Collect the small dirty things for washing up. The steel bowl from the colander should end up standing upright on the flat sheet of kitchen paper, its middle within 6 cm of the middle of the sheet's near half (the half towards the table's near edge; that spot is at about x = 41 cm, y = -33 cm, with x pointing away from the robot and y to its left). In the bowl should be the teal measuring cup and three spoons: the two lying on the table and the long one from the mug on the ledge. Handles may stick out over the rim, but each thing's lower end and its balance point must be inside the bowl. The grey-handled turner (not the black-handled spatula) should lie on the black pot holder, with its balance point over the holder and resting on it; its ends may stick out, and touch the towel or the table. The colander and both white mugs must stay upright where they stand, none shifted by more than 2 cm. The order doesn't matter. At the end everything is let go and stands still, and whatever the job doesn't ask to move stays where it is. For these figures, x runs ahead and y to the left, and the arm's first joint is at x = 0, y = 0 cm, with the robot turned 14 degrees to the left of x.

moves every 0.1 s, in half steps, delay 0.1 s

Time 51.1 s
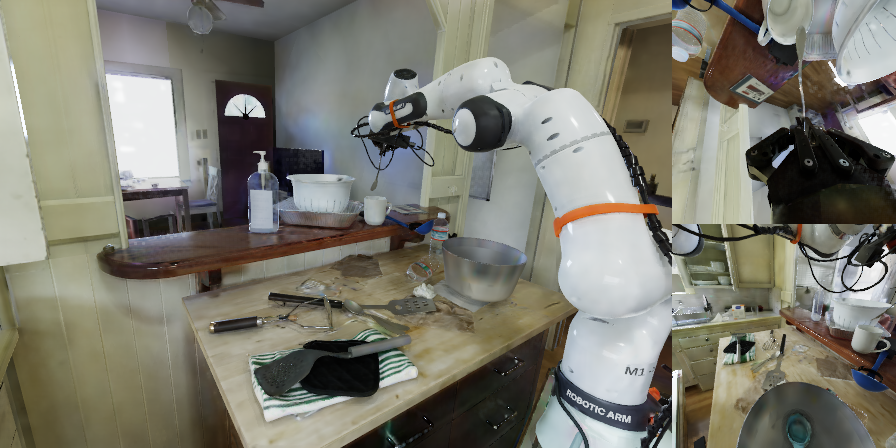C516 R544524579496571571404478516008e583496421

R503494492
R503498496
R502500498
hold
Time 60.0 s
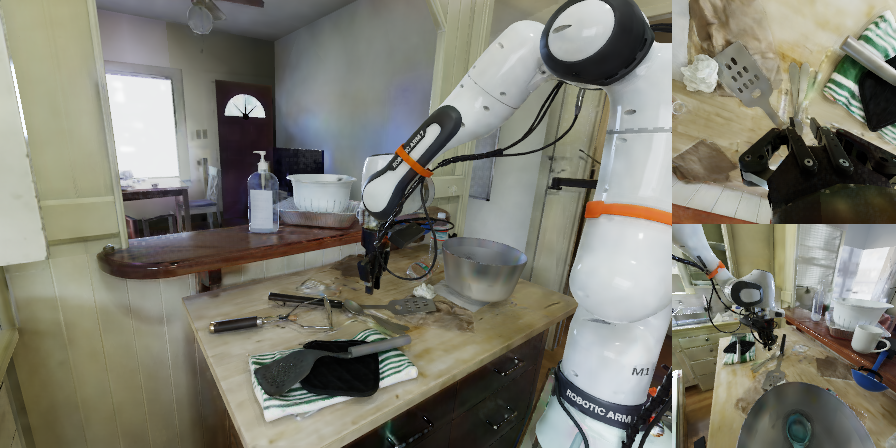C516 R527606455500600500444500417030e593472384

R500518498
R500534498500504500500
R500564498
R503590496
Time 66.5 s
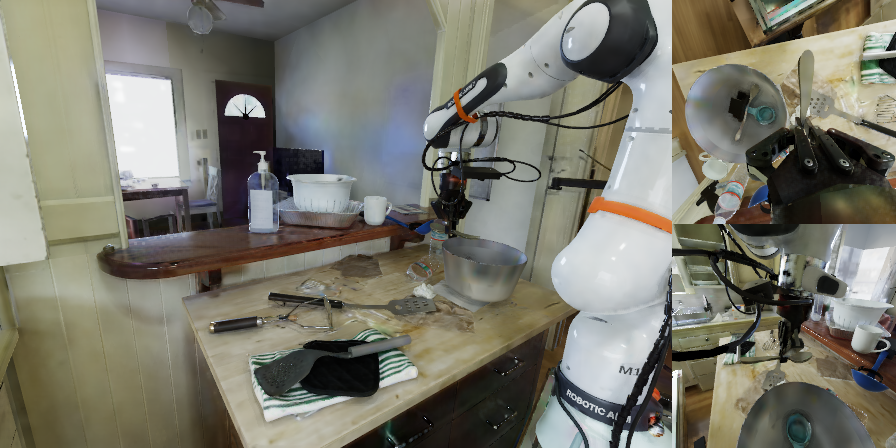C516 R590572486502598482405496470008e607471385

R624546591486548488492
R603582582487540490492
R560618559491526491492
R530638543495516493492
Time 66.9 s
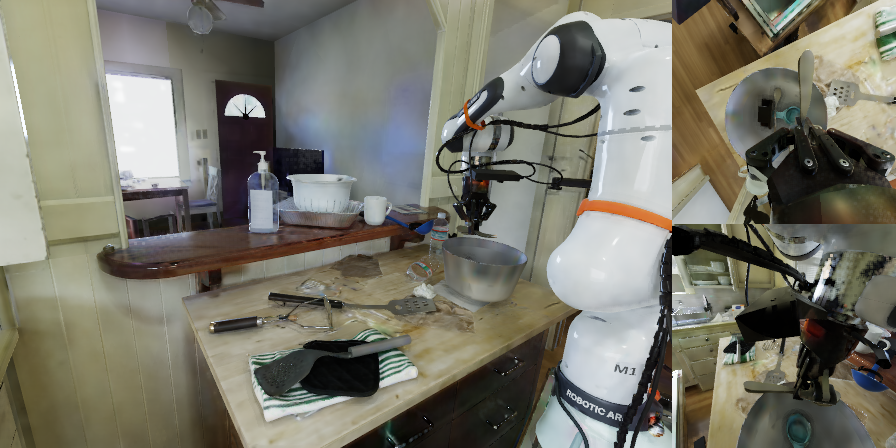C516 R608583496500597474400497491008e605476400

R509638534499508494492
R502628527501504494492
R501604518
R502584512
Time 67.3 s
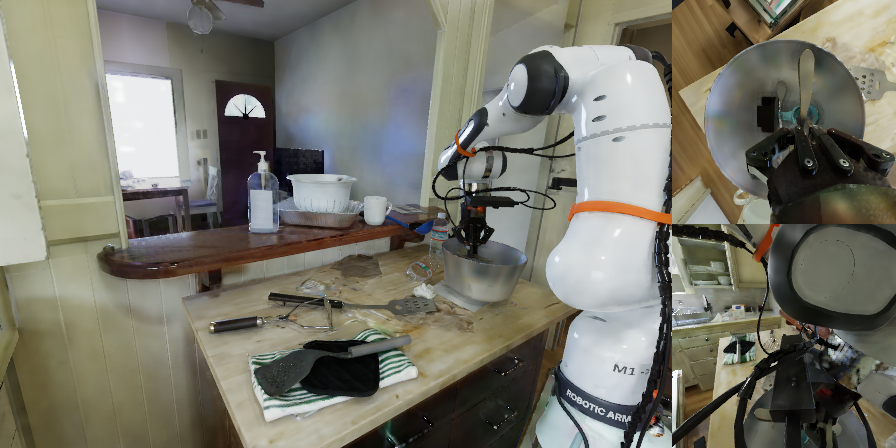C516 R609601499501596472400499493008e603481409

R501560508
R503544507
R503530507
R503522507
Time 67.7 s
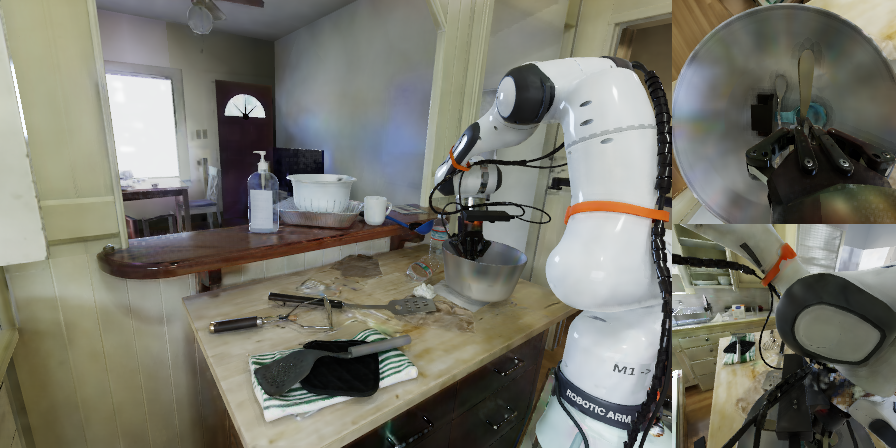C516 R609609499502596472400500494008e601484413

R503514505
R503510505
R503508505504500499521
R501506504504500501521
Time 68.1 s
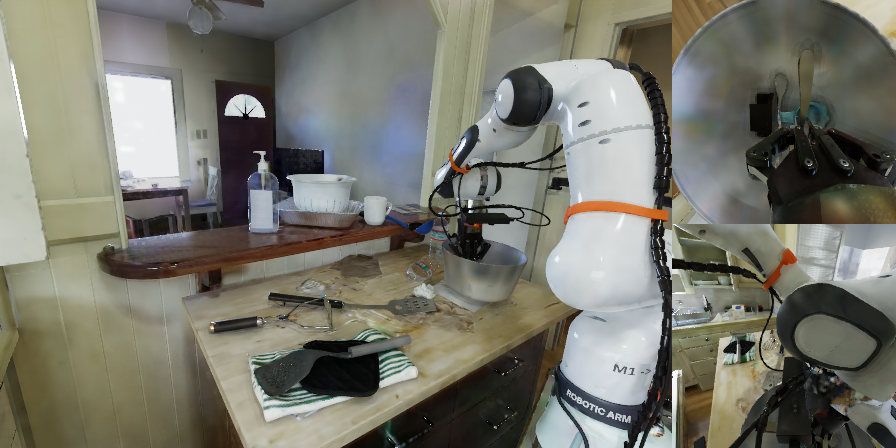C516 R609610499502596472400500494008e601485414

R503506505504500501521
R503506505504500499512
R504506503
R502506500
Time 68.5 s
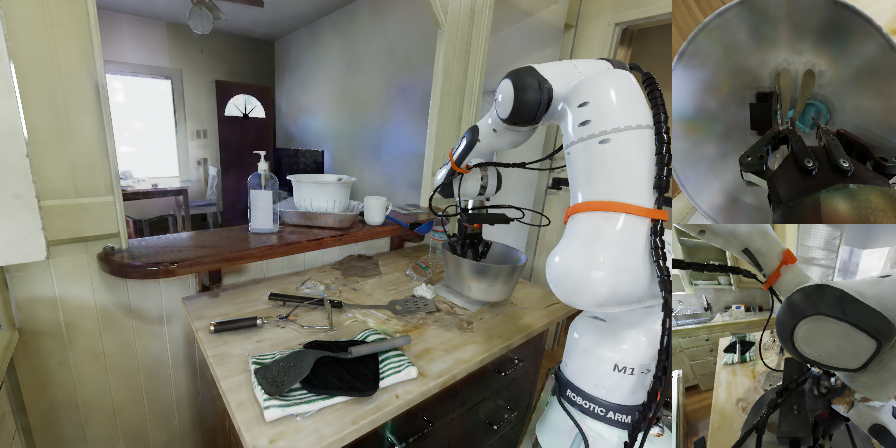C516 R609610500501596474400500494030e601485414

hold
hold
hold
hold
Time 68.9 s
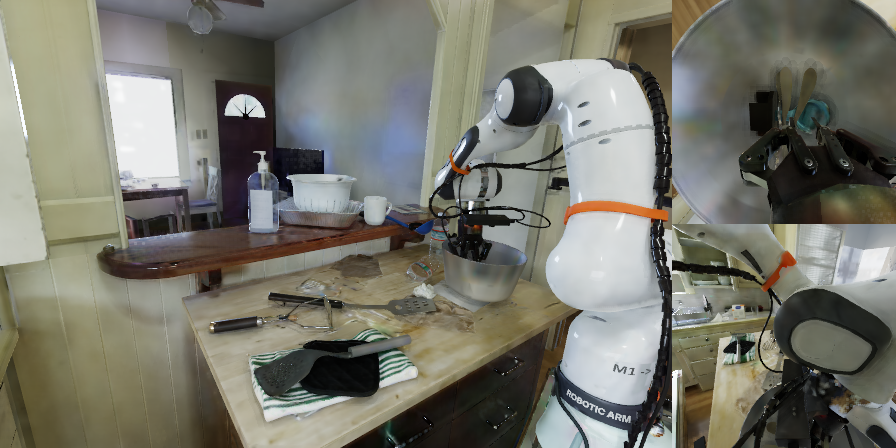C516 R609611500502597474400500493030e601484413

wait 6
R500480498
R500464498
R500420498
R501380496
R501340496512502502524
R503314496526502502524
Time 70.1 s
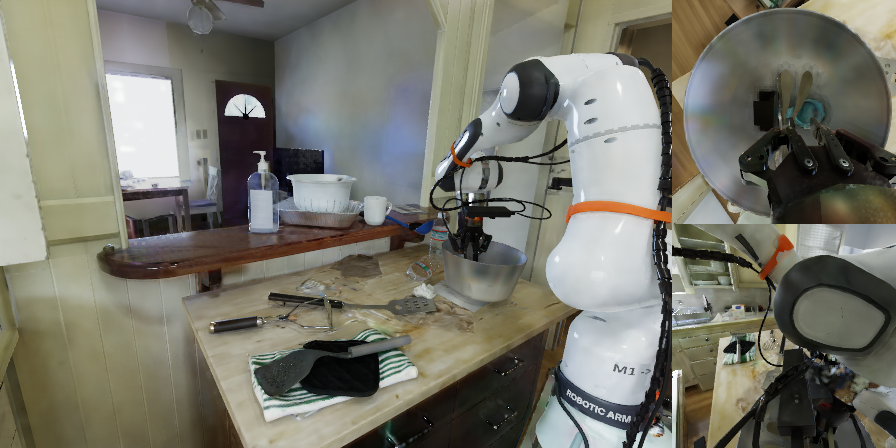C516 R609596502502598479400500492037e604479405

R501316490534504503540
R501328476536504503535
R500372470528504504533
R500414474522502503524
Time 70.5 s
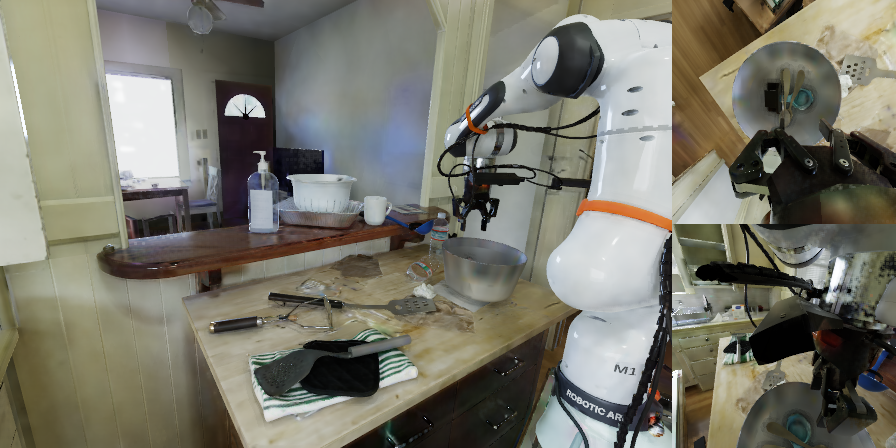C516 R609572503501600495400501492069e607473393

R501460480512502502515
R500490488506502501506
R501504494
R502506498
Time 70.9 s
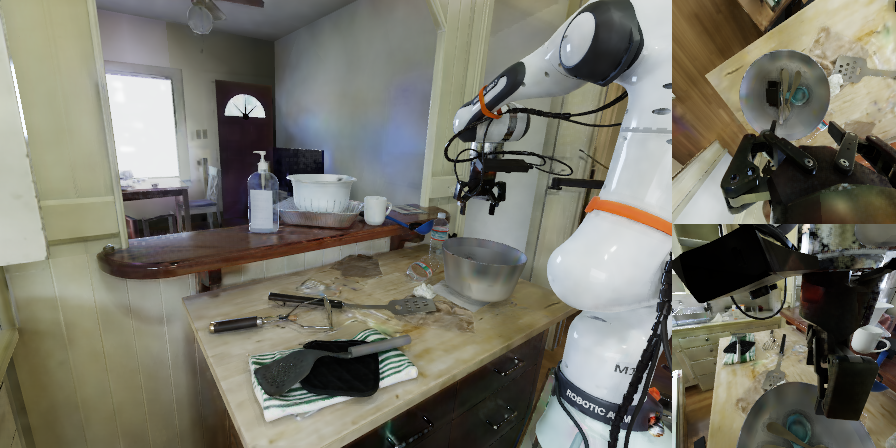C516 R609566501500600500400500492084e610470384

R502504498
hold
hold
hold
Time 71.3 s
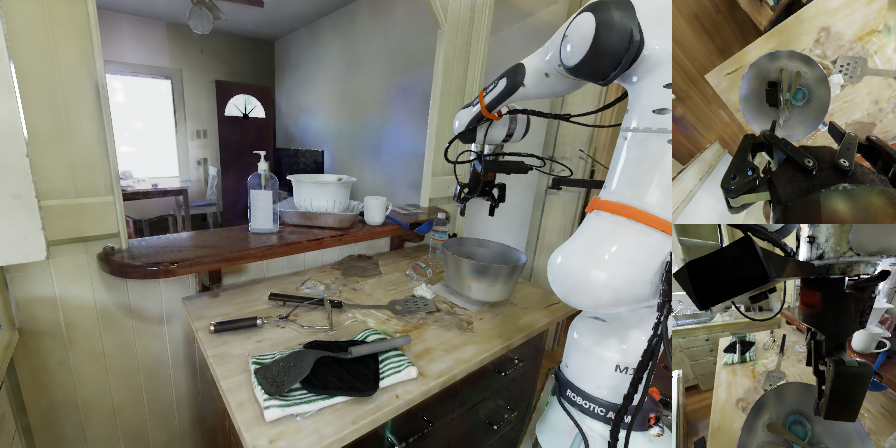C516 R609567500500600500400500493084e610470384

hold
hold
hold
hold
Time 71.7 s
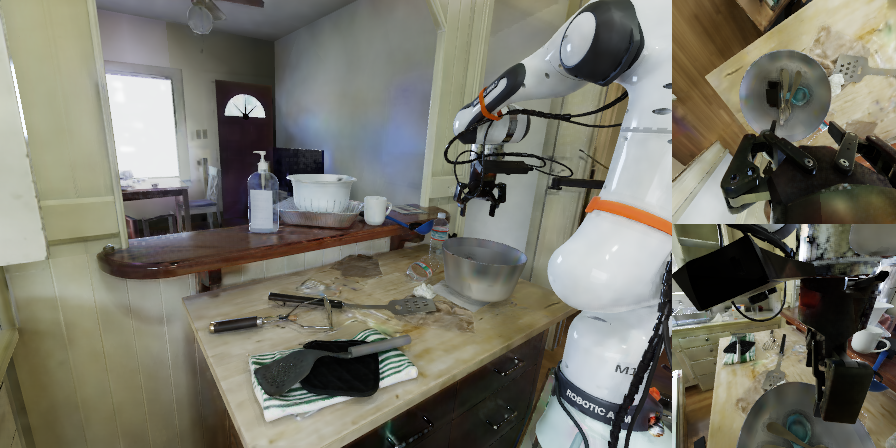C516 R609567501500600500400500493084e610470384

hold
hold
hold
hold
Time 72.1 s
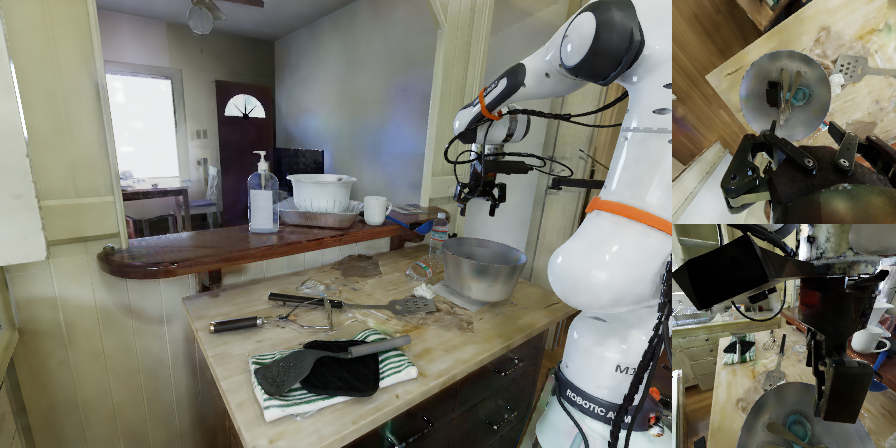C516 R609567500500600500400500493084e610470384

hold
hold
hold
hold
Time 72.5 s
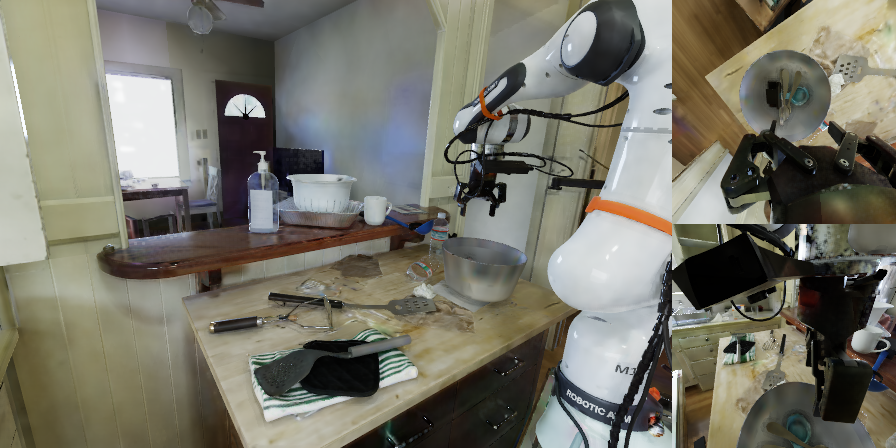C516 R609567500500600500400500493084e610470384

hold
hold
hold
hold
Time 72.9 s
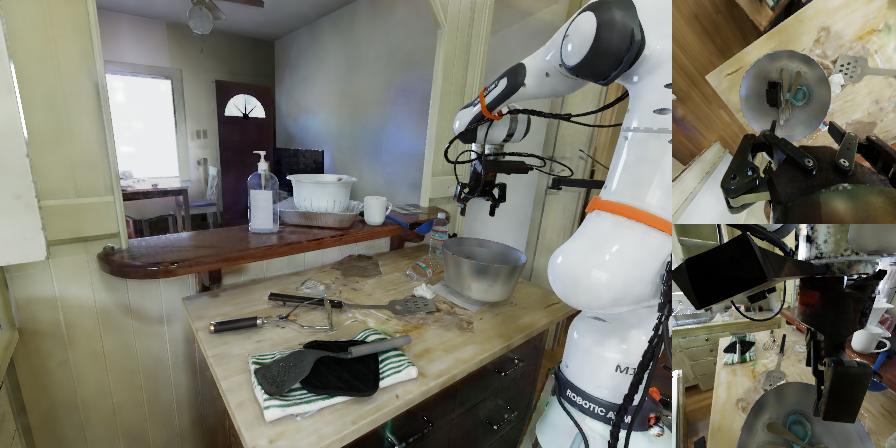C516 R609567500500600500400500493084e610470384

done
